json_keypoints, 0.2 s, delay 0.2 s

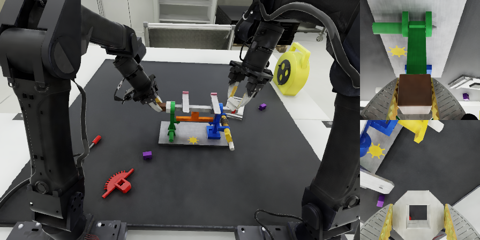R 295 -125 219, -19 25 -95, -83 -56 2, 37. L 362 104 132, -1 -55 -84, 100 0 -1, 22. Camera -155 38 522, 76 -1 -65, 2 -100 4
{"right": {"points": [318.1, -154.9, 333.1, 318.7, -108.6, 218.8, 271.2, -140.4, 219.9]}, "left": {"points": [363.1, 169.9, 232.4, 382.7, 104.5, 131.6, 340.8, 104.5, 132.1]}}

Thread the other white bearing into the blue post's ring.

{"right": {"points": [358.0, -223.2, 293.8, 339.4, -152.2, 198.4, 321.1, -160.3, 198.0]}, "left": {"points": [363.2, 170.2, 232.1, 371.8, 104.5, 131.5, 351.8, 104.5, 131.8]}}
